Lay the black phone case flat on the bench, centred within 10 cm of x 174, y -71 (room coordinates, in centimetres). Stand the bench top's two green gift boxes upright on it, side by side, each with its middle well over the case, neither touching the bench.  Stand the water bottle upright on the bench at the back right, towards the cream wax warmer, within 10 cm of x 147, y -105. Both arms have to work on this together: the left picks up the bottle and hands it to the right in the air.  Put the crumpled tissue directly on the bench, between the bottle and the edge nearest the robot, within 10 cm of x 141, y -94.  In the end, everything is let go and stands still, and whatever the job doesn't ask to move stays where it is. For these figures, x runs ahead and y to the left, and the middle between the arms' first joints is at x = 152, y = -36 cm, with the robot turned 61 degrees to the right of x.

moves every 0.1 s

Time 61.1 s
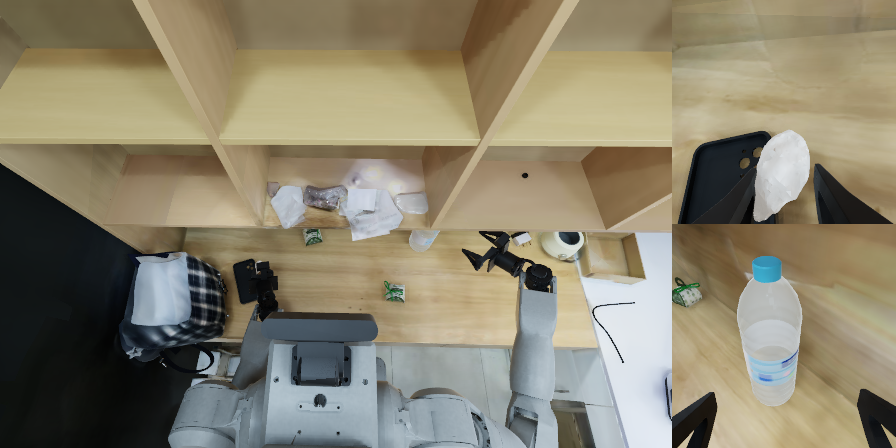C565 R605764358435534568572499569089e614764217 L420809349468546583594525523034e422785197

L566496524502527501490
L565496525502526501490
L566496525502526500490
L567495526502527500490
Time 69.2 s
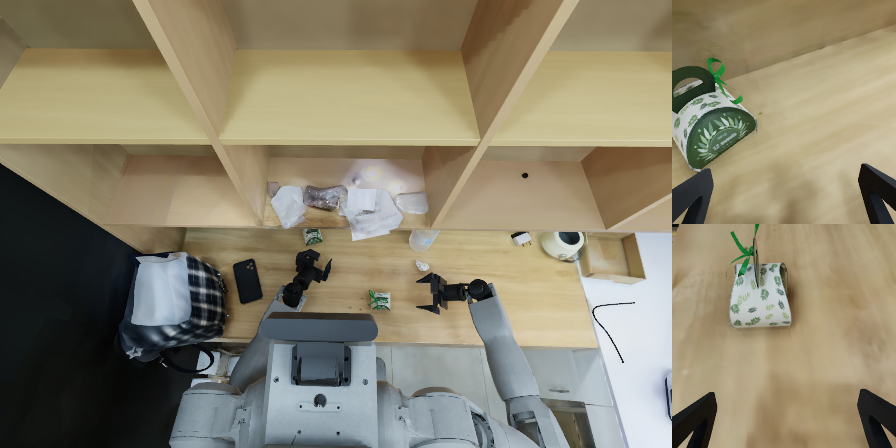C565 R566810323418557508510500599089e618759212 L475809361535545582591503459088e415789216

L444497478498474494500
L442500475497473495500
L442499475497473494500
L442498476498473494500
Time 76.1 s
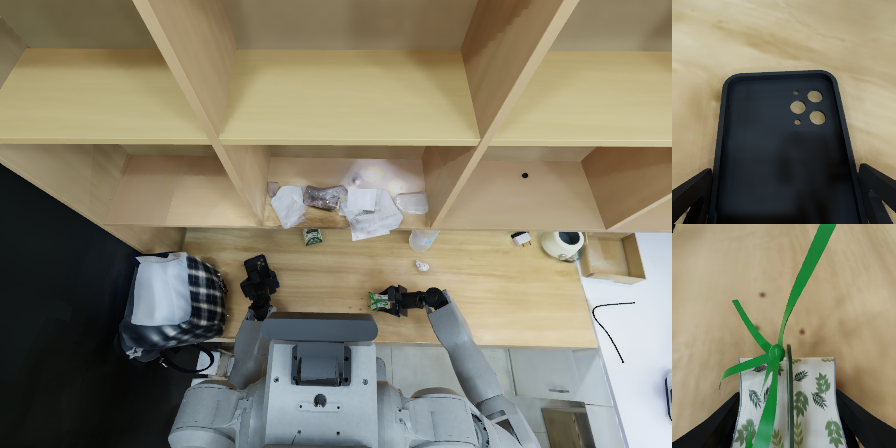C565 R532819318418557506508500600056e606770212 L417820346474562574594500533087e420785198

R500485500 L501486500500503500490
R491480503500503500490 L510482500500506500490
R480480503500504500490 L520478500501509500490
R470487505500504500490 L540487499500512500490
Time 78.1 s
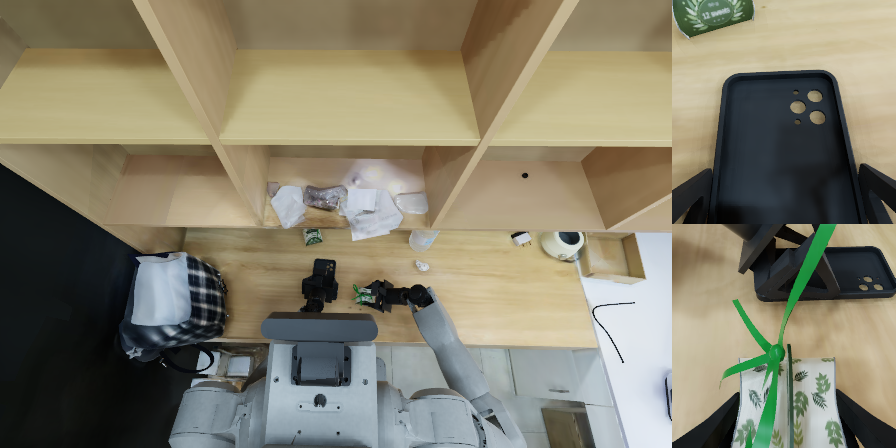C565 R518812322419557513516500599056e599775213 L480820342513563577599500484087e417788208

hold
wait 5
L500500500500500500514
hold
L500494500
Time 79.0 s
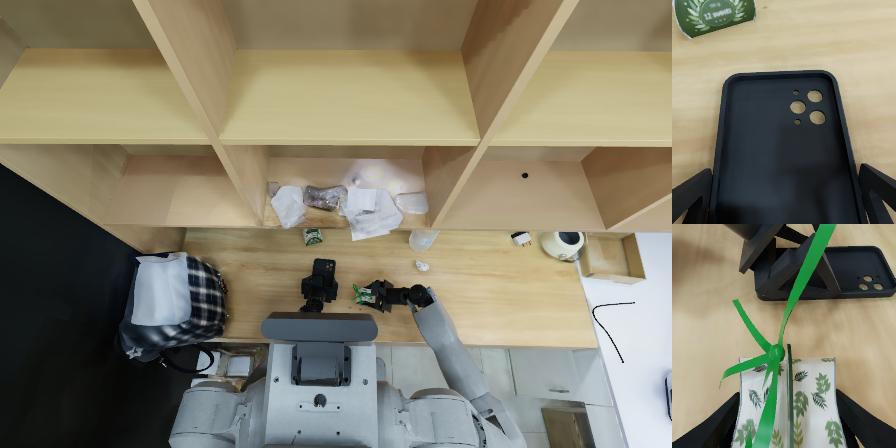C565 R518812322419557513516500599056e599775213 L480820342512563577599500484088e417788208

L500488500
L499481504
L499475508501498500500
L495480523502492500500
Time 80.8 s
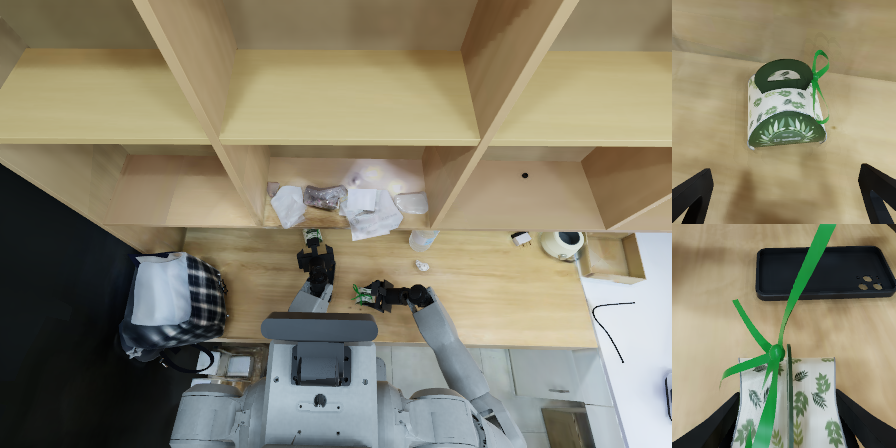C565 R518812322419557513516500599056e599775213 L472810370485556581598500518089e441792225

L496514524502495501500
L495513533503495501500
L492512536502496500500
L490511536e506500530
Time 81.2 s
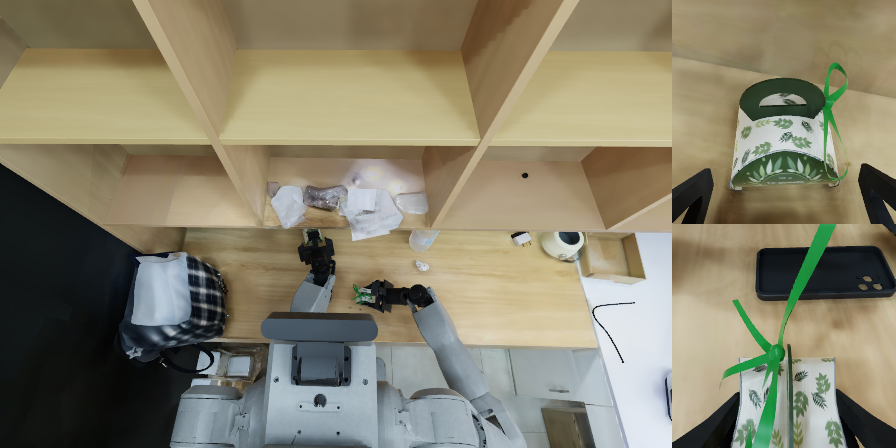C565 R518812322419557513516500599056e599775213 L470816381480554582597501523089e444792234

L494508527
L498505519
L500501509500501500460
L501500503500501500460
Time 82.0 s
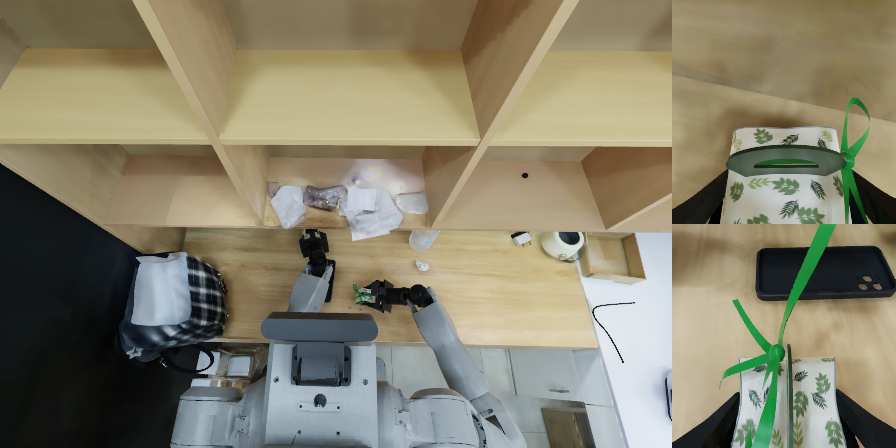C565 R518812322419557513516500599056e599775213 L467818387480554582597500524062e445792240

L501493501500502500490
L501486501500503500490
L503480494500506500490
L505474488501508500490
L510483469501511500490
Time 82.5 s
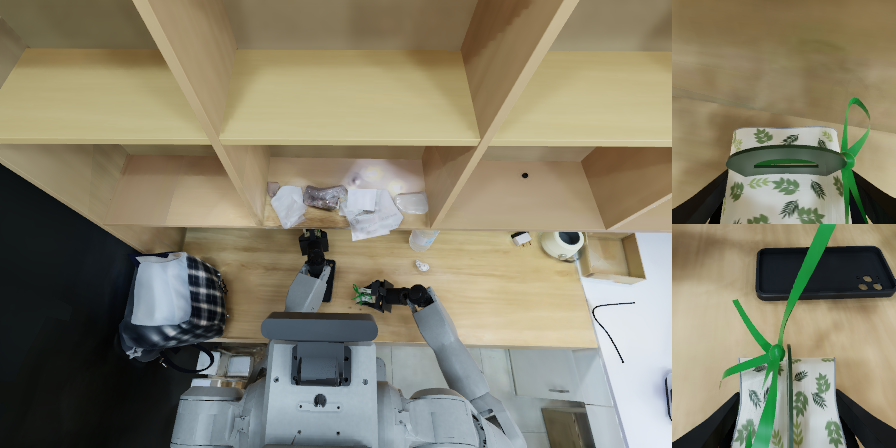C565 R518812322419557513516500599056e599775213 L470809385487553584599500516062e441792237

L515498450499513500490
L517508439498513501490
L516509439498513501490
L512505451499511501490
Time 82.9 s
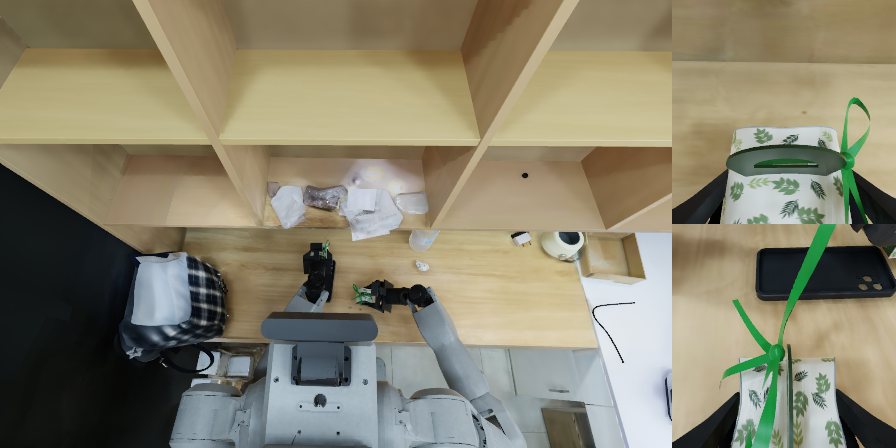C565 R518812322419557513516500599056e599775213 L477810364502554584600500498062e430792222

L508502462500509501490
L505507477500505500490
L503512485500503500490
L501513493
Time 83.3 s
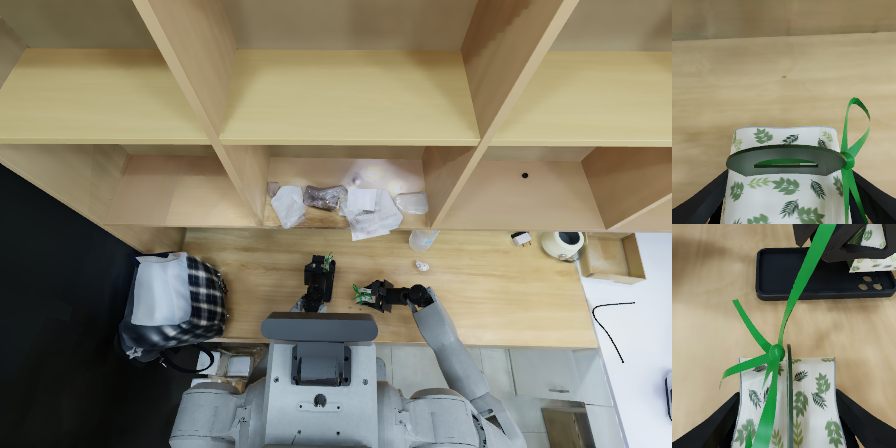C565 R518812322419557513516500599056e599775213 L479812355508554584600500491062e424790214

L500513497
L500509499
L501504499
hold
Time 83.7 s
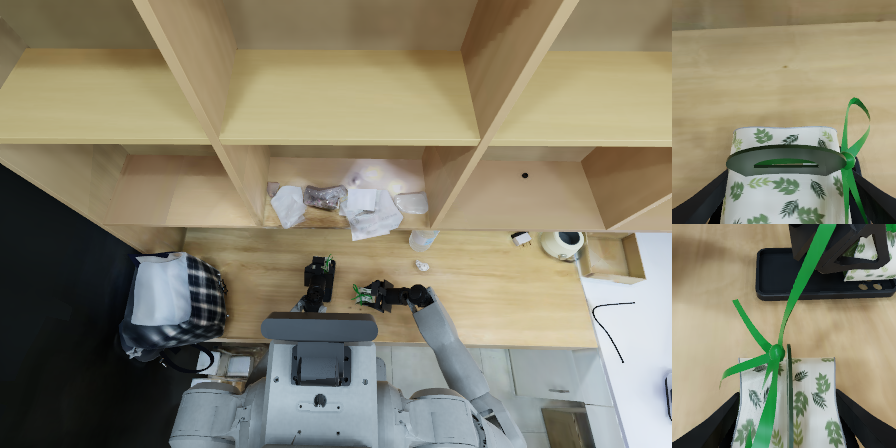C565 R518812322419557513516500599056e599775213 L479815355508554584600500491062e423790214

hold
hold
L501500499500500500524
L501500499500500500524
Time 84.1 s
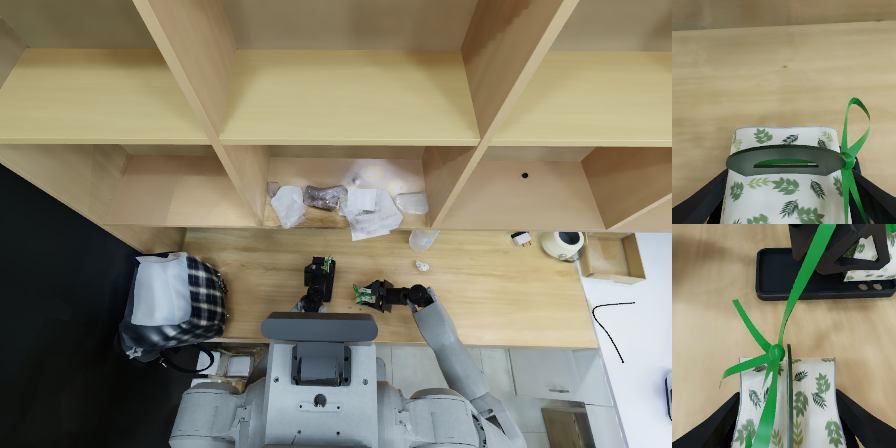C565 R518812322419557513516500599056e599775213 L479815355508554584600500491072e423790214

L500496493500500500521
L499493487
L498487472
L497482461
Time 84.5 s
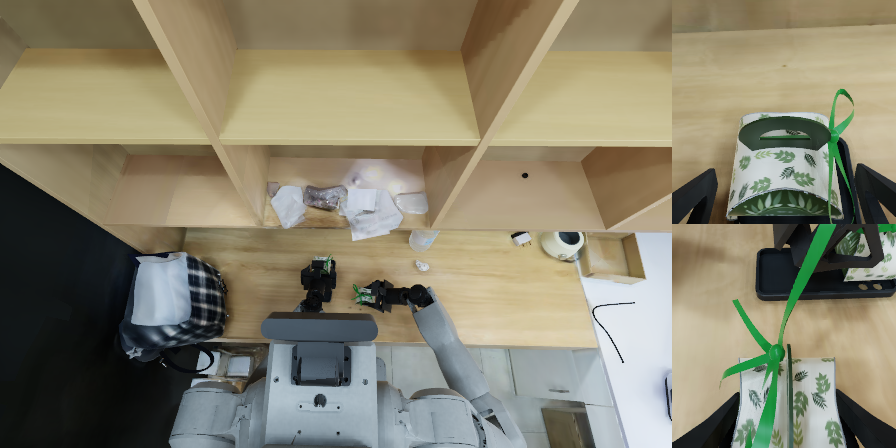C565 R518812322419557513516500599056e599775213 L478811349508553584600500491083e421788209

L492482461
L487485467499499500500
R493500501 L468485484501495501500
R486499502 L453486497501492501500
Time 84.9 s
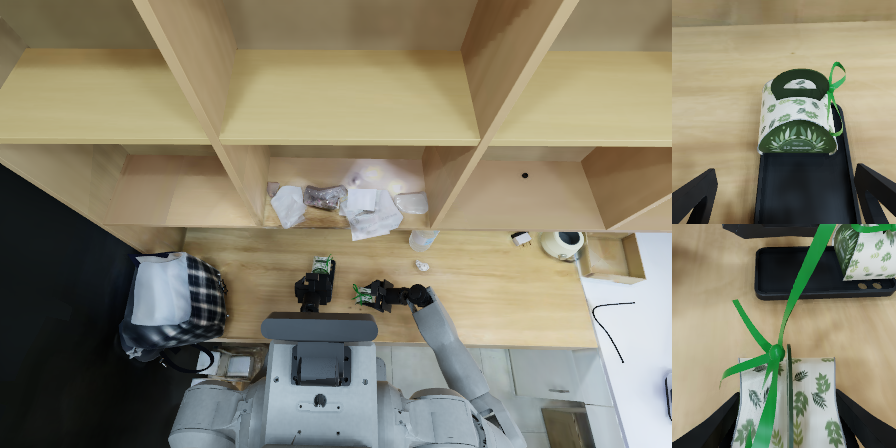C565 R518813323419557513516500599056e599775214 L474806338507554584600499492083e417785198

R467498505500499500490 L439483506502489501500
R452497507500498501490 L437481507502489501500
R441495510501497501490 L440482505502490500506
R440494514501497501490 L445485503501491500506
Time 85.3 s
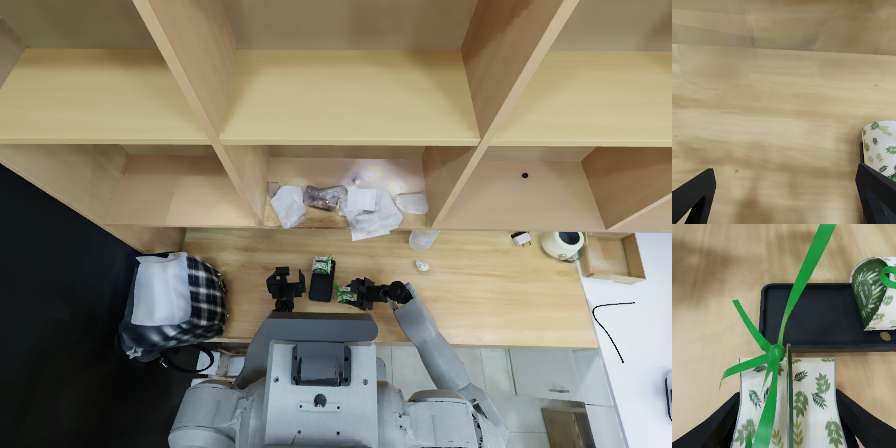C565 R501812324419557510513500599056e592780220 L449798342494551586600501507085e413783195

R448496513 L456488502501492500500e499497494
R457497512501499501490 L465490502501494500500e501499497
R469501507 L478494502500496500500
R478505506 L488497500
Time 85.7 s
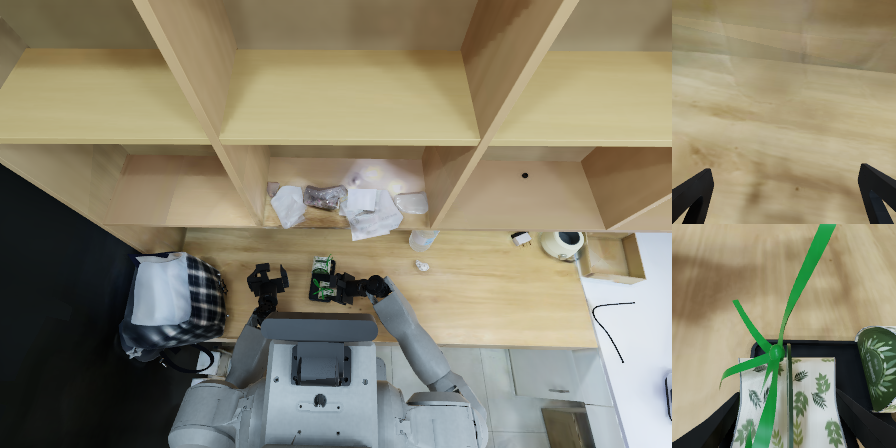C565 R483811328418556509510499599056e581786228 L432794344485549586599502517088e411782194

R483510503 L495499500
R484512502
R487510502
R490509502
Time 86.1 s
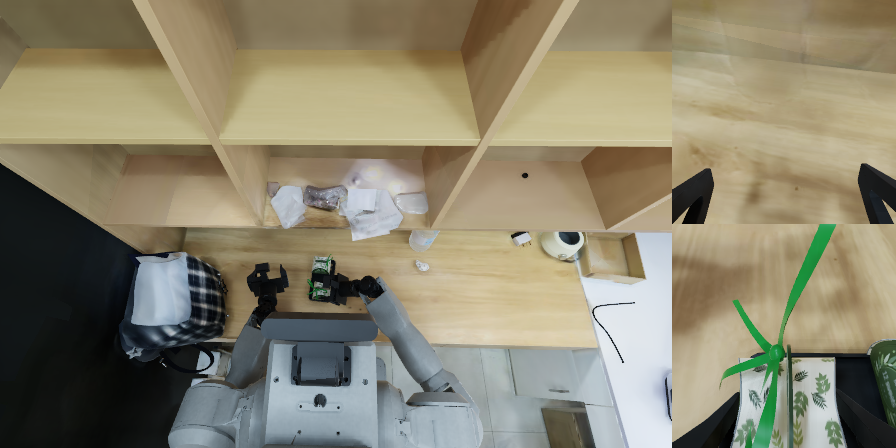C565 R477815328418557509511500599056e577787230 L432793344485549586599501517088e411782194

R495505502
R498503501
hold
hold
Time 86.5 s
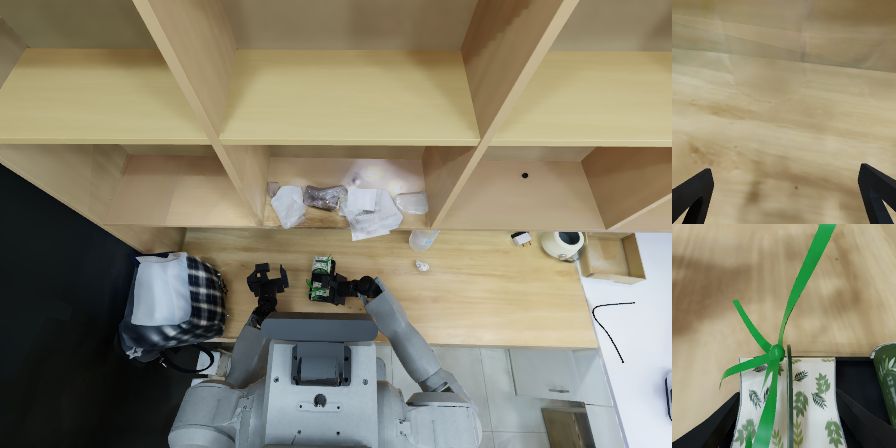C565 R477816328418557509511500599056e576788230 L432793344485549586599501516088e411782194

R499500501500500500514
R499500501500500500514
R506497500500500500512
R514493499
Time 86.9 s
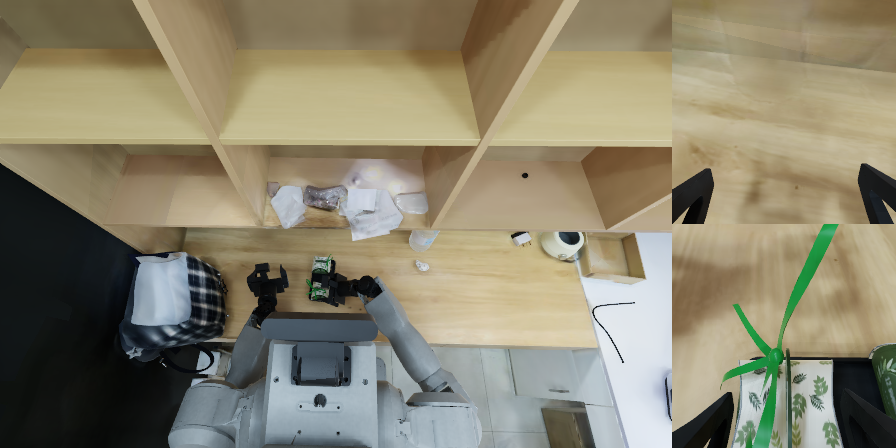C565 R477816329418557509511500599067e577787230 L432794344485549586599501516088e411782194

R529487496
R544480496
R551479489500501499500
R550480485499503499500
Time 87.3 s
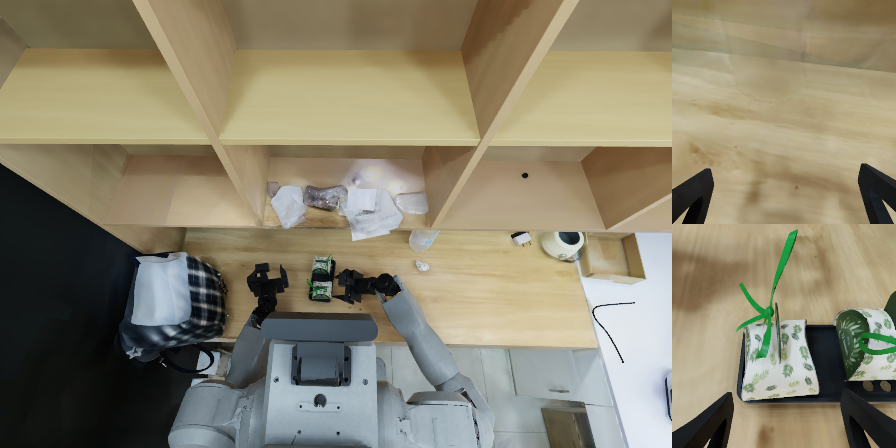C565 R493806329418556512513498599067e587783226 L432794344485549586599501516088e411782194

R542483480498504499500
R535487479498504499500
R523492483499503499500
R514496486499502500500
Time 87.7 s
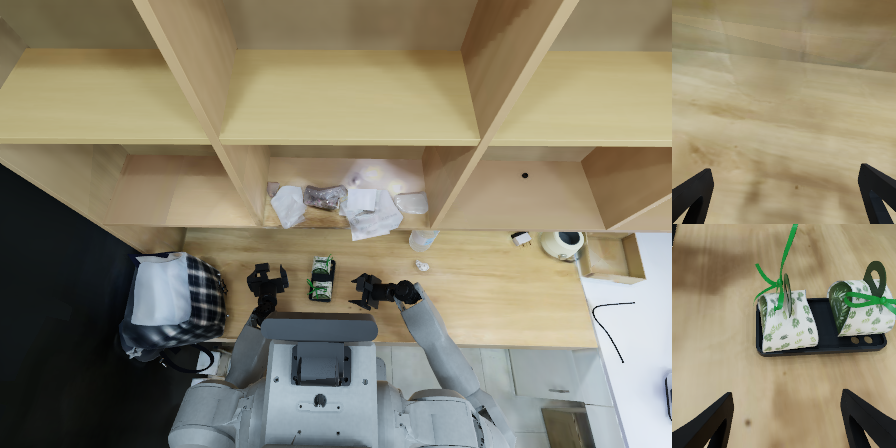C565 R506800324419557516518498598067e595778217 L432794344485549586599501516088e411782194

R506499492
R502500496
R501501498
R501501499
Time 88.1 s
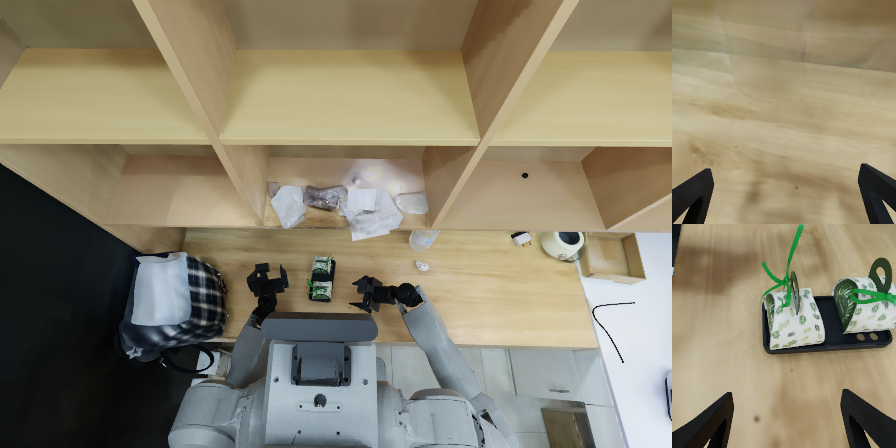C565 R506800322419557516519499598067e596777215 L432794344485549586599501516088e411782194

hold
hold
hold
hold
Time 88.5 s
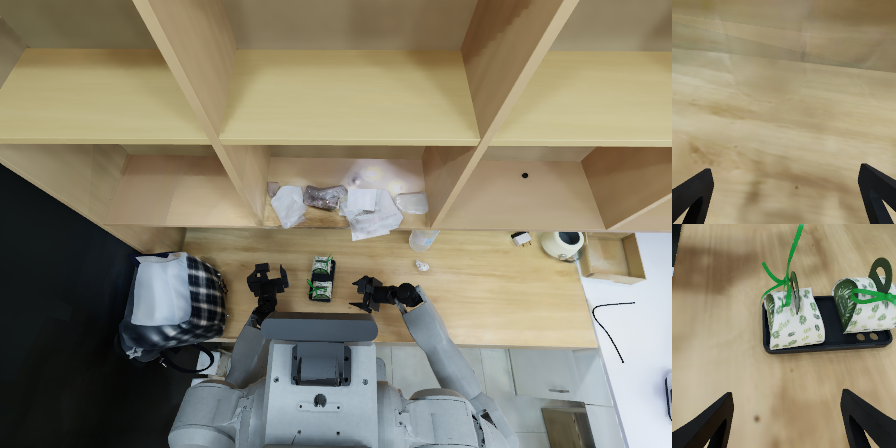C565 R506800322419557516519499598067e596777215 L432794344485549586599501516088e411782194

hold
hold
hold
hold
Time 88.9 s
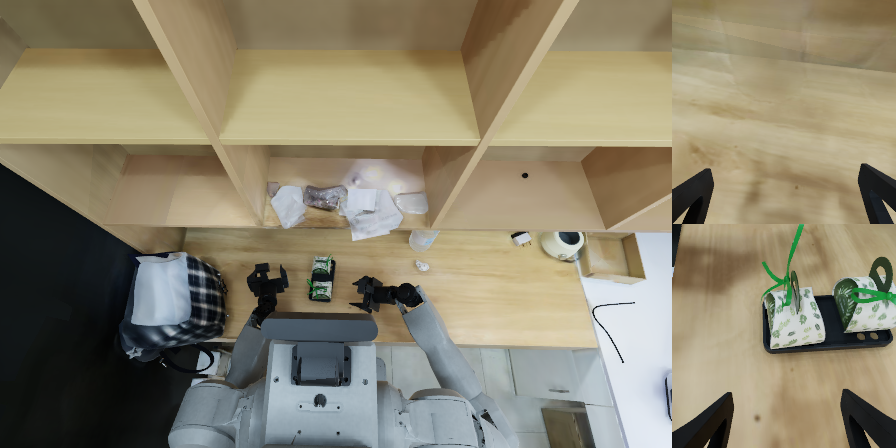C565 R507800322419557516519499598067e596777215 L432794344485549586599501516088e411782194

hold
hold
hold
hold
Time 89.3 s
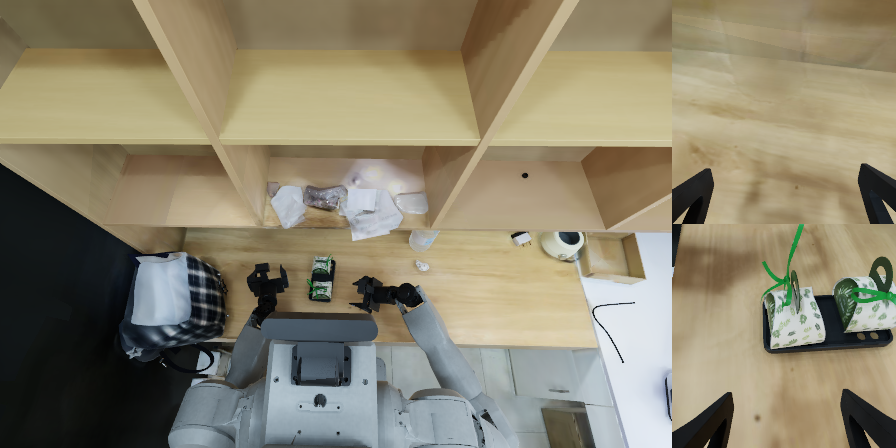C565 R507800322419557516519499598067e596777215 L432794344485549586599501516088e411782194

done
